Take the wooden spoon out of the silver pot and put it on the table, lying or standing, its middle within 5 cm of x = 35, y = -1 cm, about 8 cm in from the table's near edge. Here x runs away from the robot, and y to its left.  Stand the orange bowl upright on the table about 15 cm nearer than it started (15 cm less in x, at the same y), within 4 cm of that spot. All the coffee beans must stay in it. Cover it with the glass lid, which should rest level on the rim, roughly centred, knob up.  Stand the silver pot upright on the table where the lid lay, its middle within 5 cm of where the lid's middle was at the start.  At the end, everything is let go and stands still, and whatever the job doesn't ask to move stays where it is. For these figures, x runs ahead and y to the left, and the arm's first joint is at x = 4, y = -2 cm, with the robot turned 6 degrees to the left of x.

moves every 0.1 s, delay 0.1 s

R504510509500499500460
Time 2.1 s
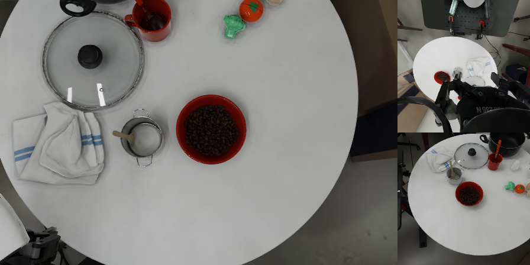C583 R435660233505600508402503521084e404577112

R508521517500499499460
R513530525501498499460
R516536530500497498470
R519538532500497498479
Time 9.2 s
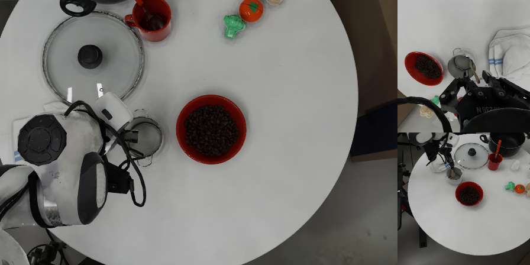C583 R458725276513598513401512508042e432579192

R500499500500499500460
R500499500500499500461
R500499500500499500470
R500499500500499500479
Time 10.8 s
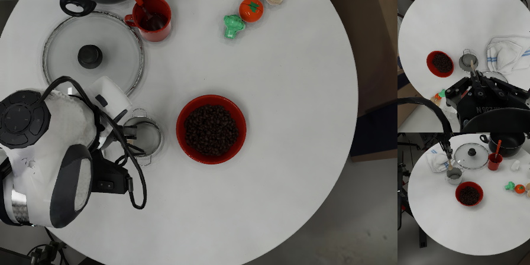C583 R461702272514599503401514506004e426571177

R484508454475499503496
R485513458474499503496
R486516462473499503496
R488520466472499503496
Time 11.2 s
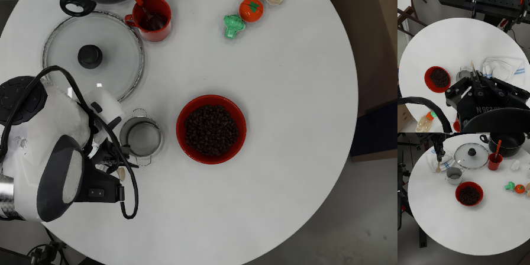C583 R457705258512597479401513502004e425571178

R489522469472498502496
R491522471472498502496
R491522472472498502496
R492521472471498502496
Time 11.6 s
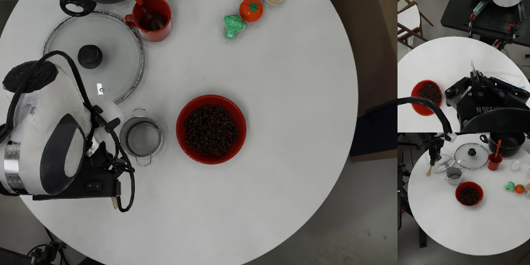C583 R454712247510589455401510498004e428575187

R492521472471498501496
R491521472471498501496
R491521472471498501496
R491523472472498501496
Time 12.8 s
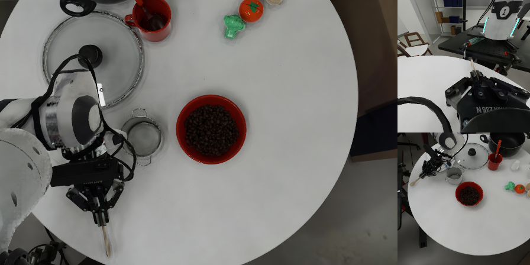C583 R447735226509545411401499490004e434605219

R501502501494500498496
R501502500495500498496
R501503499495500499496
R501503499495500499496
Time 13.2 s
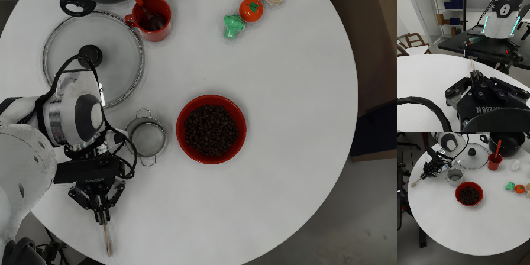C583 R447738226509543410401499490004e434609221

R501503499495500499496
R501503500496500499496
R501502499497500499496
hold
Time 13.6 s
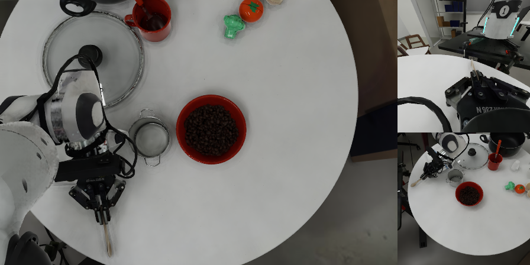C583 R447739226509541409401499489004e434611222

hold
hold
R501500500498500499530
R500499500499500499530
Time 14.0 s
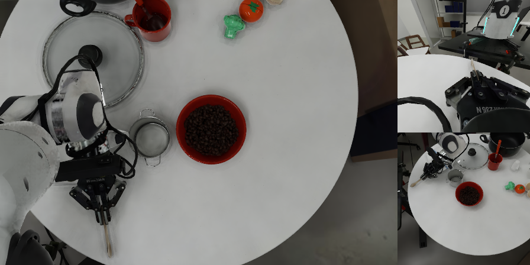C583 R447739226509540409401499489005e434612223

R500498501499500499528
R500497501499500499519
R500483506499500499510
R499470509
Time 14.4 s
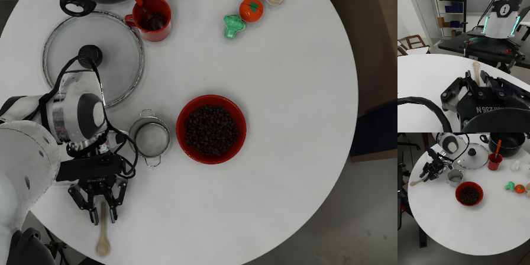C583 R447740226510540409401499489033e434612223

R499463517505503499500
R499458522512505498500
R500461526518508498500
R500466528522510498500
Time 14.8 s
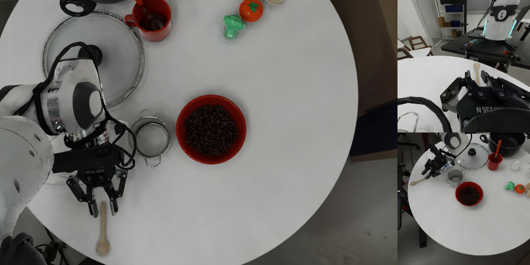C583 R449733232510543410401503490034e433608221

R500477526525511498500
R501487524526512498500
R501492521527513498500
R501495520527513498500
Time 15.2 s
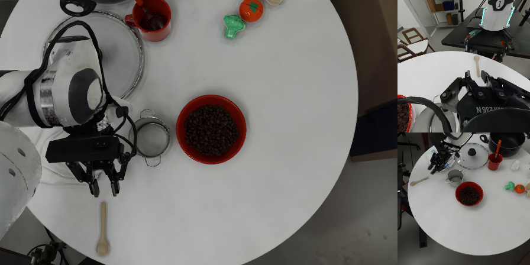C583 R451727244506562421400508498034e433598215

R500494520526513498500
R500493520526512498500
R500493520526512498500
R500492520527512498500
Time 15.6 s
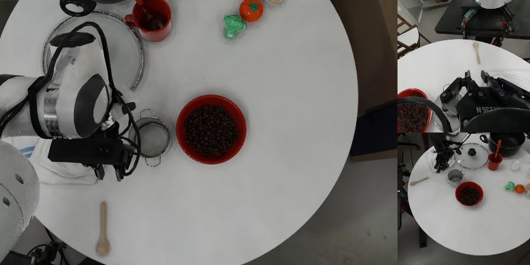C583 R453727253503579439401511510034e434591208

R500492520527512498500
R501491520526512498500
R502490521526512498500
R502490522526512498500
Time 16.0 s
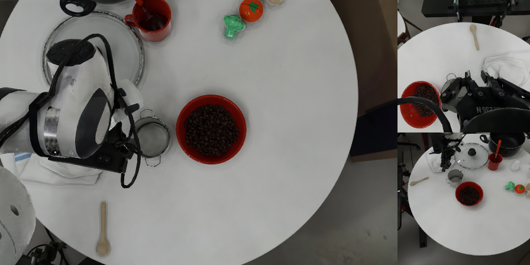C583 R455727262502592460403511522034e433586202

R503490523525512498500
R503490520523511498500
R502491516519509499500
R501491512515507500500
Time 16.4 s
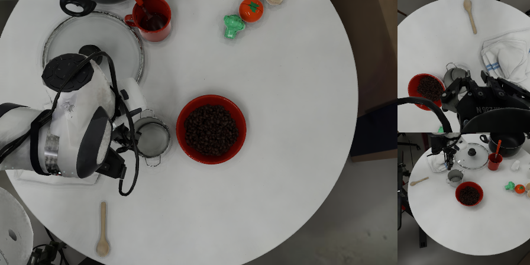C583 R457726272503598482406509532034e433583198

R501492509511506500500
R501492508509505501500
R501492506508505501500
R501493505507505501500
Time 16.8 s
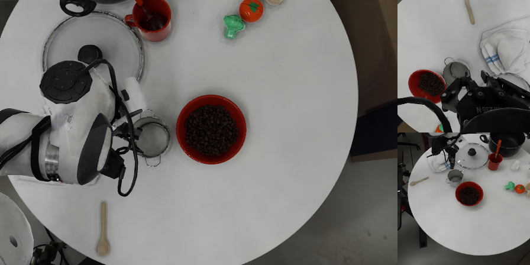C583 R458725277504599491407507536034e433582197

R501493505507504501500
R502494505507504501500
R501494504506504501500
R501495501505504501500
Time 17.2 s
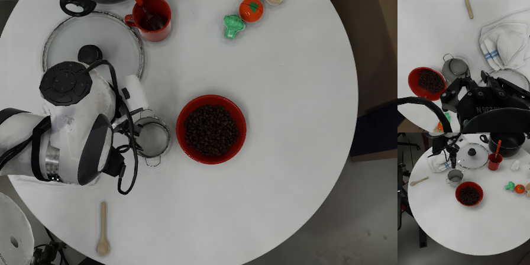C583 R459725279504600495408506538034e433582197

R500496499504503501500
R500496498504503501500
R500496498503503501500
R500496498503503501500
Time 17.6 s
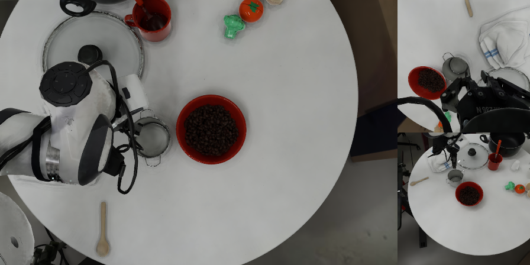C583 R459724280504600496408505539034e433582197

R500496497503502501500
R499496496
R498496496
R497496497
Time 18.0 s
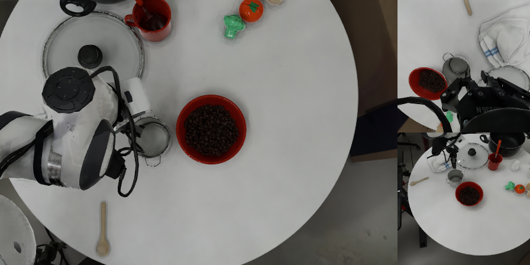C583 R460724280504600498409504541034e433582196

R497497499
R498499501
R499501501
R500502501
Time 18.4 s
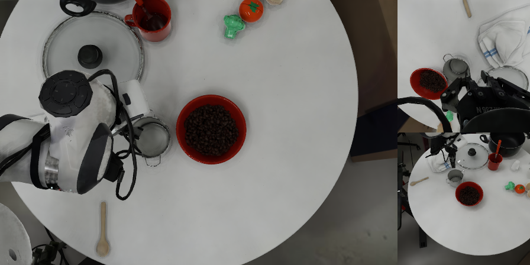C583 R459723279504600499409504541034e433581195

R500502501
R500502501
R500502501
R500502501
R501502501
R501502501
R501502501
R501502501
R500502501
R500502501
R500501502
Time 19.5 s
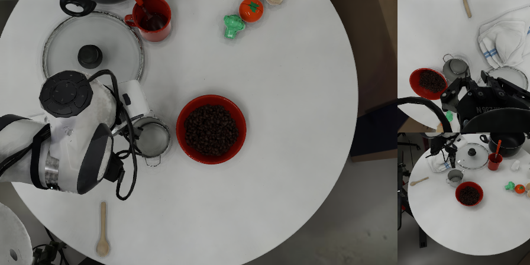C583 R459723279503600499409504541034e433581195

R500500502
R501500502
R504500502
R507500502
R510500501
R511500500
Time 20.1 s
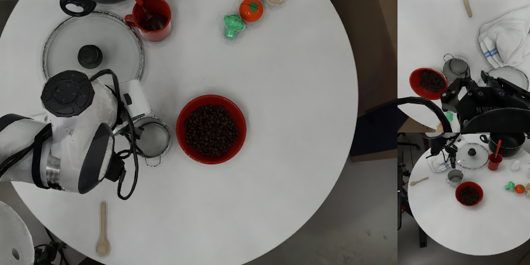C583 R460723279503600499409503541034e433581195

R511500500
R510500500
R507500500
R504500500
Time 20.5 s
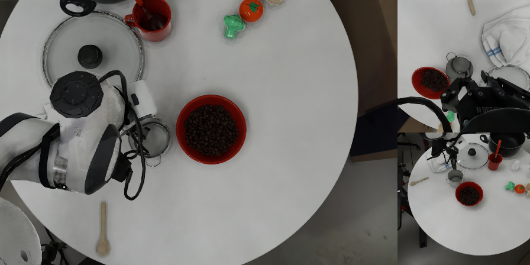C583 R462723279503600499409503541034e434581195

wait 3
R501503499
R501506499
R501509499
R502510500
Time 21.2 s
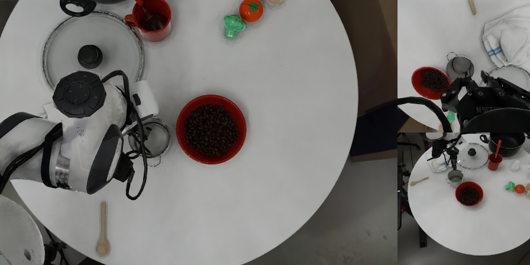C583 R463724279503600499409503541034e435582196

R502511501
R503511501
R503511501
R503509501
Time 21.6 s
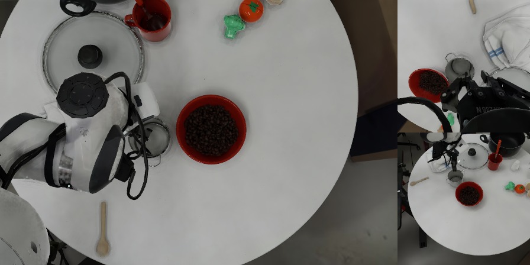C583 R463727279502600498409503541034e435583198

R503509502
R503509502
R503510502
R503510501
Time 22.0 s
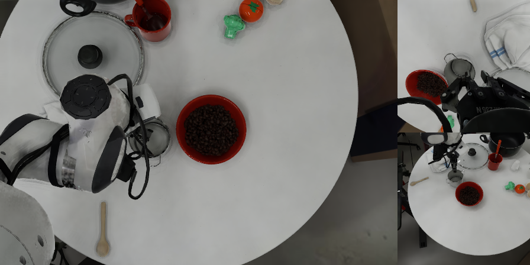C583 R463730279502600498409503541034e436584199

R503510501
R503510501
R503510501
R502509501
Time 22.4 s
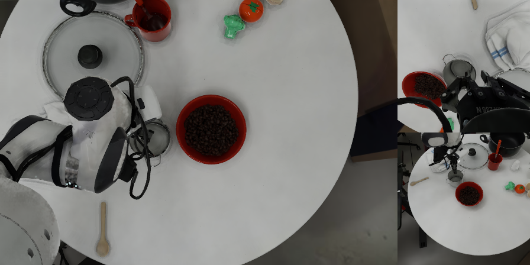C583 R463733279502600498409502541034e437586201

R502506502
R502503502
R503501502
R503500501
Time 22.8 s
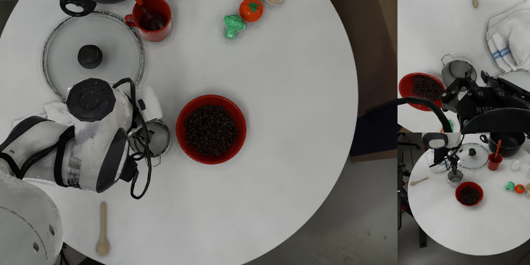C583 R463735279502600498409502541034e437587202

R502500501
hold
hold
hold
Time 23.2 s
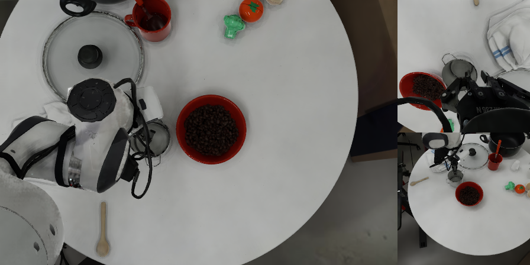C583 R463735279502600499409503541034e437587202

hold
hold
hold
hold
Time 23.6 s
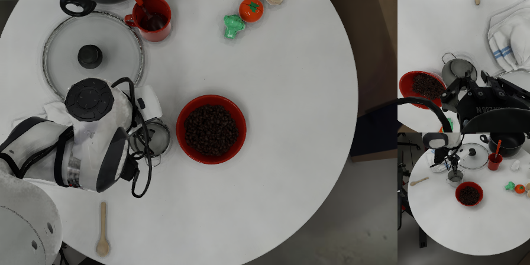C583 R463735279503600499408503540034e437587202

R500500499500501500466
R500500499500501500466
R500499499500500500469
R500499499500500500478
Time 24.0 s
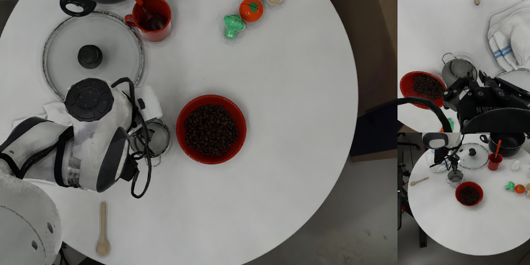C583 R464735279503600499409504541018e437587202

R500499499500500500487
hold
R500485499
R500471499
R499456499
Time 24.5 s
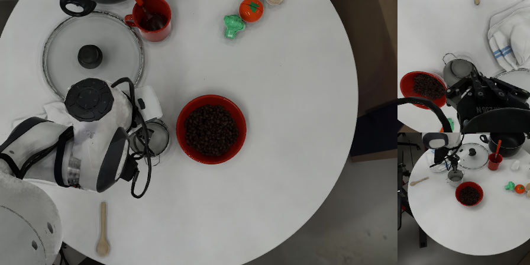C583 R464734280504600499409504541003e437587202

R499445497
R497439494
R495438492498500502497
R500443494497499502497
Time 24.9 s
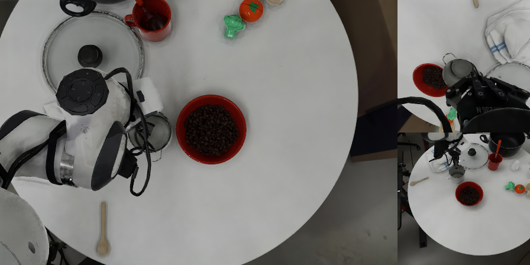C583 R466722282505600500409505541003e434582196

R507449497498499503497
R518463504498499503497
R530475509498499504497
R538485513498499504497
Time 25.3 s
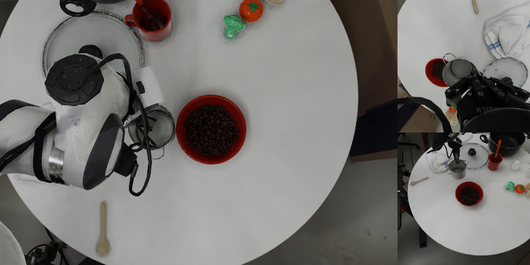C583 R469709282507600500409506542003e433578190

R542491517498499504497
R542495521498498504497
R541498523497498504497
R541498524498498505497
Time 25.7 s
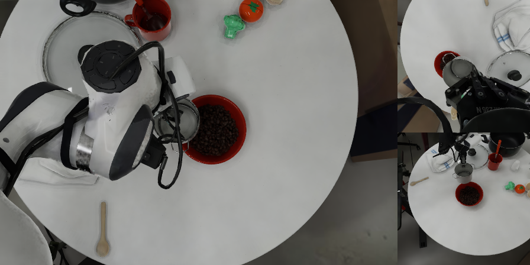C583 R482706285507600500409506542003e436580192

R541498525498499505497
R542497525498499505497
R542496526498498505497
R542496526499498505497
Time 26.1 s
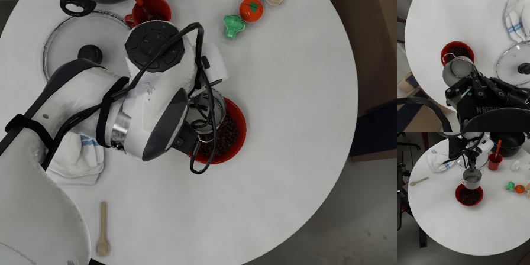C583 R496705291507600499410507542003e442585197

R542496527499498505497
R542496526499498505497
R542496526499498505497
R543496527499498505497
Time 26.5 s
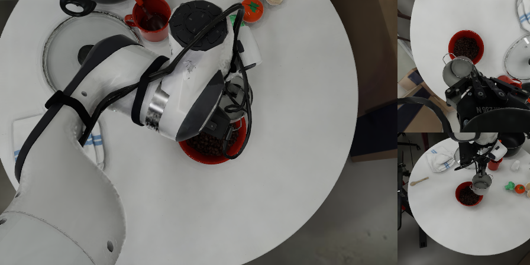C583 R509704296507600499410507542003e447592202

R543496527500498505497
R541503527500499505497
R540510526500499505497
R529525521500498505497
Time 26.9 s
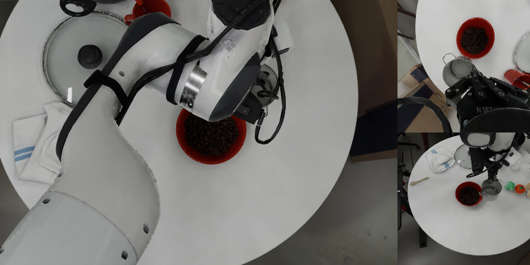C583 R522704302508600498410508542003e453601207

R518536516500498505497
R508544511500498505497
R503545509501498505497
R503541509502498504497
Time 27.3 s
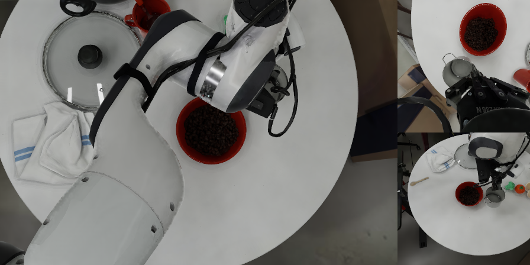C583 R527715304507600496410508542003e458612212

R503535509503498504497
R504528508503499504497
R504516508503499504497
R504512507503499503497
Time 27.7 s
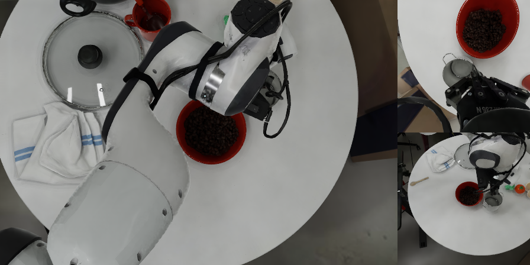C583 R527727304506600495409507542003e459619214

R504509507503499503497
R503509507503499503497
R503509506503499503497
R503509506503499503497
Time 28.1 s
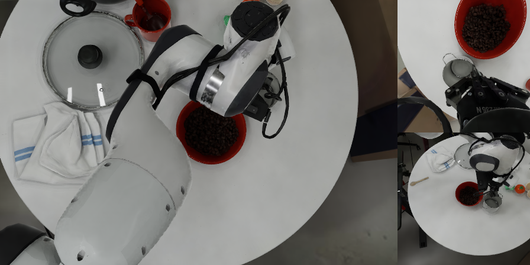C583 R527731305506600495409507541003e460622215

R503508506503499503497
R504508506503499503497
R504507506503499503497
R504505506503499503497
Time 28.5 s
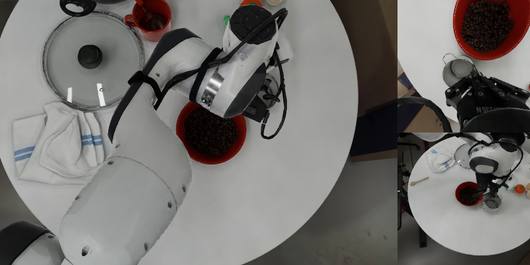C583 R527734305506600496409507541003e460623216

R504502506503499503497
R503502505503499503497
R503502505503499503497
R503502504503499504497
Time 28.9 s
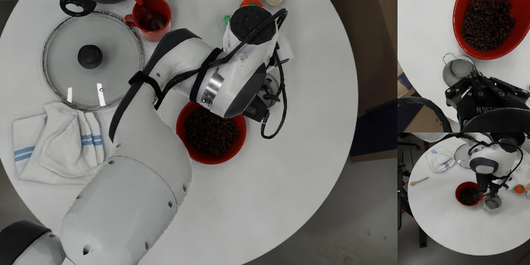C583 R527735305506600496409507541003e460624216

R503502504502499503497
R502502503502499503497
R501502502
R499502502
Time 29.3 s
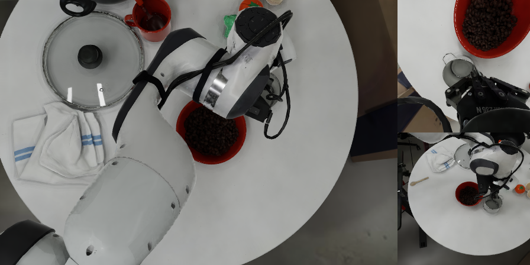C583 R528735306505600498409505541003e461625216

R499502501
R498502501
R497502500
R497502499
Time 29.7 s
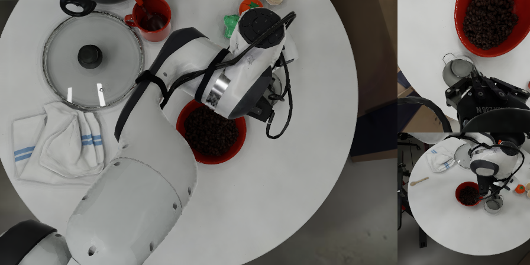C583 R529735306504600499409504540003e461626216

R497502499
R497502499499500501531
R497502499499500501531
R497501499499500501529
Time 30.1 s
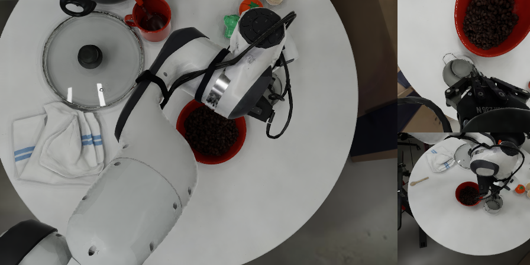C583 R529735306504600499409504540010e461626216

R498498499500500501520
R500480500500501500511
R500465499
R495454496499500498500
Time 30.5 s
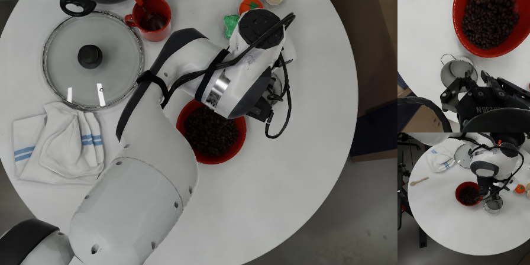C583 R529736307503600499409503540034e461626216

R488449491497500496500
R475458483495500493500
R463471475494501491500
R456485468492501488500
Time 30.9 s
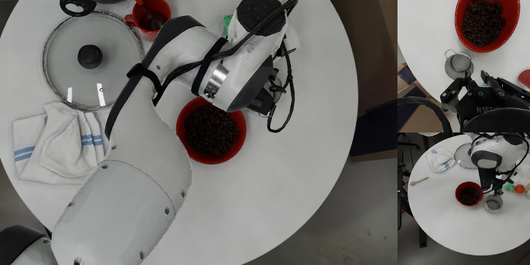C583 R526724308505600499408505540034e459619215

R455493465493502485500
R456497463493502484500
R458497461494502484500
R459496461495501484500
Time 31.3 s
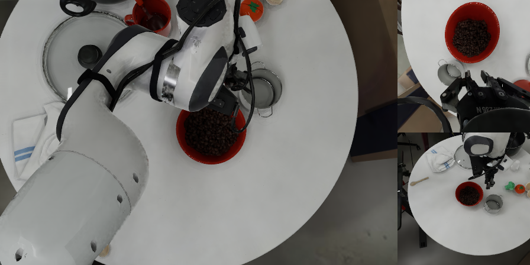C583 R513725304515598491409518539034e449609215

R460494461496501484500
R462493463497501486500
R466493466498501488500
R472492470499501490500
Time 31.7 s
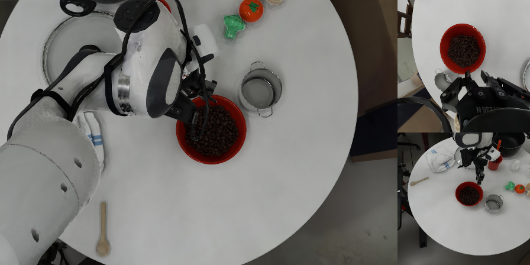C583 R500727298528595485413532537034e439602215

R484491476501501492500
R488491479502501494500
R490491480502501495500
R490492481502501495500
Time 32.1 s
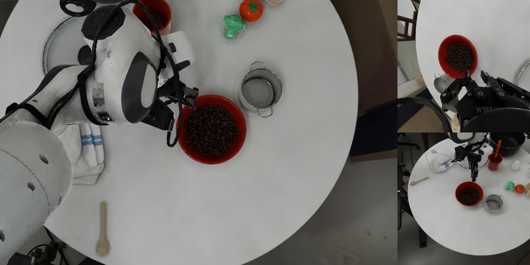C583 R494727294533593482415537536034e434599215

R490492483502500496500
R489492485502500496500
R490492485502500496500
R491492485502500496500
